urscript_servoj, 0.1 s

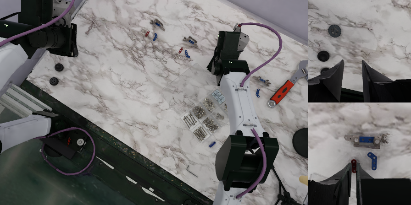R joints 27 140 114 -34 13 22, 513 -70 22, 55 2 -83, 2 -100 0, 8. L joints 18 74 55 -44 0 0, 262 394 122, 44 14 -89, 32 -95 0, 29. Camera 149 -12 770, 15 10 -98, 52 -85 -1
servoj([0.4788, 2.4445, 1.9924, -0.5855, 0.2356, 0.3926]) # right
rq_move(232) # right
servoj([0.3145, 1.2968, 0.9636, -0.7742, 0.0042, 0.0015]) # left
rq_move(170) # left

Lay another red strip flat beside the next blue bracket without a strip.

servoj([0.4796, 2.4377, 1.9926, -0.5843, 0.2385, 0.3917]) # right
rq_move(167) # right
rq_move(168) # left
